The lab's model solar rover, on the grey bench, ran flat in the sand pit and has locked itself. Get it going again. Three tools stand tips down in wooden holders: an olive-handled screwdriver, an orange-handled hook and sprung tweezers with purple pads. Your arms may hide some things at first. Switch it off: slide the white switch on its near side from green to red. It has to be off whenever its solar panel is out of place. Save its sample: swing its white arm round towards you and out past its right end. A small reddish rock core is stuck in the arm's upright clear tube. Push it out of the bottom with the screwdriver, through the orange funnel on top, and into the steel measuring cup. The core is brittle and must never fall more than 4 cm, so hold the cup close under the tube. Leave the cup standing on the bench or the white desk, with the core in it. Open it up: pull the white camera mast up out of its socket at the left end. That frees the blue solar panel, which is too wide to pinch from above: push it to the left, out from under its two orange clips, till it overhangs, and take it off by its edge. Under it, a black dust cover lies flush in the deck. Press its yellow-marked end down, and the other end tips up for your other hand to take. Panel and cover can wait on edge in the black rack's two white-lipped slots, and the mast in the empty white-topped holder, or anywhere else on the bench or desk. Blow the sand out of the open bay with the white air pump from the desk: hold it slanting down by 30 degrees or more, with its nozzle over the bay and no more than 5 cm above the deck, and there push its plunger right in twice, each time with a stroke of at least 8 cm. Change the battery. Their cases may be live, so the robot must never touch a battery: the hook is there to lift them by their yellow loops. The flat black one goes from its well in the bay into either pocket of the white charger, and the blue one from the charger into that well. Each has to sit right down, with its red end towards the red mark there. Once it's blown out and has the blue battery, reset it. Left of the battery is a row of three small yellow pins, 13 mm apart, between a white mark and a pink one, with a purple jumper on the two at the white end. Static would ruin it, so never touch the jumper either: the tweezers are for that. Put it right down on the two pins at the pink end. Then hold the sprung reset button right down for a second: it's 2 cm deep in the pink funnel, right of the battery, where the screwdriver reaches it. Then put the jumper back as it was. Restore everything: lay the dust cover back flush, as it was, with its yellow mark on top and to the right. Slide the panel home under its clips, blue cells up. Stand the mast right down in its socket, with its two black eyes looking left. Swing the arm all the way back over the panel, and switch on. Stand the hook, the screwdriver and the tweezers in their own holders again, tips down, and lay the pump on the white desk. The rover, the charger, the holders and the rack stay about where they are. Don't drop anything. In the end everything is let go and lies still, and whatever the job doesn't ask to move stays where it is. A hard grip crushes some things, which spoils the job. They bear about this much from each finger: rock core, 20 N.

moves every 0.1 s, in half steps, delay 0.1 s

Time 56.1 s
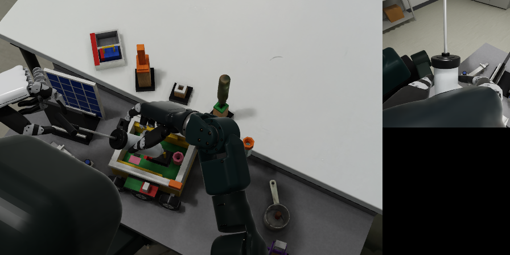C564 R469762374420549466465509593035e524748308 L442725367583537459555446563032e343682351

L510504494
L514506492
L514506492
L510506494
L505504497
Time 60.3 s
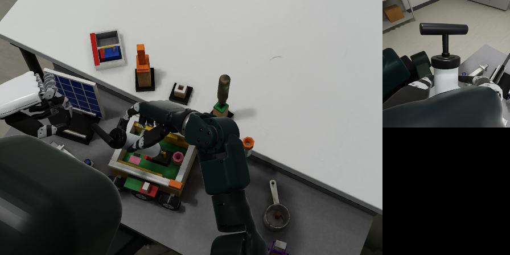C564 R468761374420549466465508593035e524748309 L446728366584536459555446563000e345685354

hold
L499498498498500501539
L499498498500500500539
L511520508501500502522
L523542517501502502506
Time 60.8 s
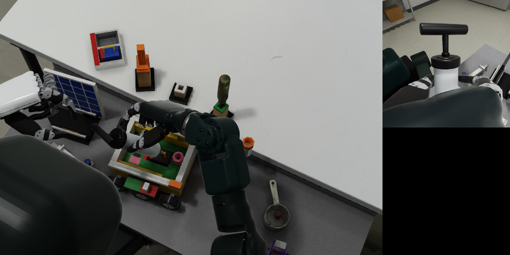C564 R468761374420549466465508593035e524748309 L447729366583537458556446563032e347687357

L531556519
L532556516499502503500
L524544510
L520532507
L519528505
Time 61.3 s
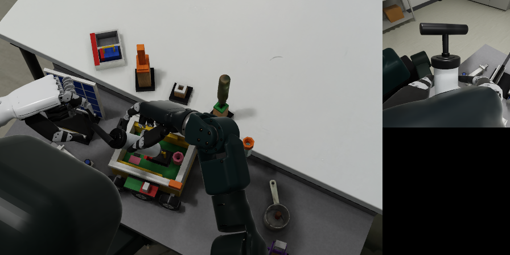C564 R468761374420549466465508593035e524748309 L453738370582538457557447562033e352693363

L514520501
L512518498
L513518499
L513518499
L509512500
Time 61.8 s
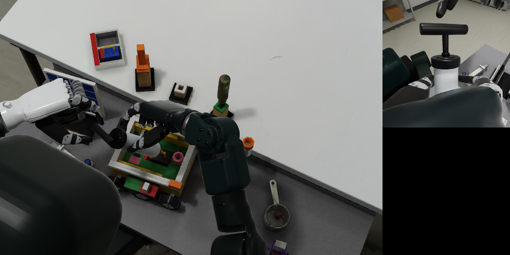C564 R468761374420549466465508593035e524748309 L457742370582538457557447562033e356697367

L507512501
L509514500
L511516499
L511514499
L506510499
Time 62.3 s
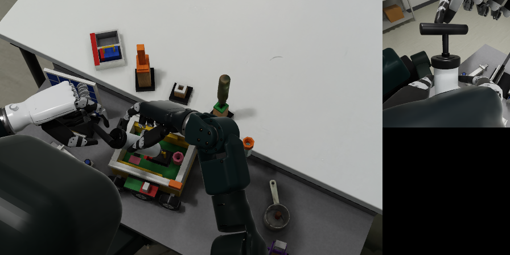C564 R468761374420549466465508593035e524748309 L459744370582538457557447562033e358699368

L503506501
hold
hold
hold
hold
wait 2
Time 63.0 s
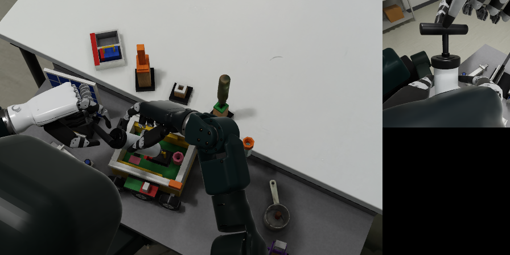C564 R468761374420549466465508593035e524748309 L459745370582538457557447562033e359700369

hold
hold
L503504501
L504506500
L504504500
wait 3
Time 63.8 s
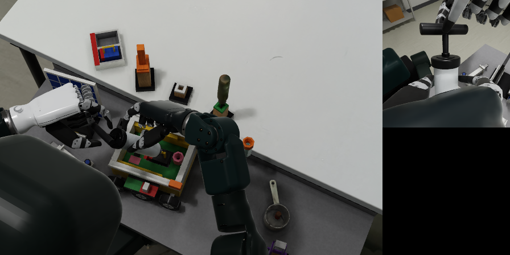C564 R468761374420549466465508593035e524748309 L460746370582538457557447562033e359701369

L500500500501500502464
L500500500501500502464
L500500500500500500492
L500500500500500500492
L499500498500500500492
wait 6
L492484498
L481470495
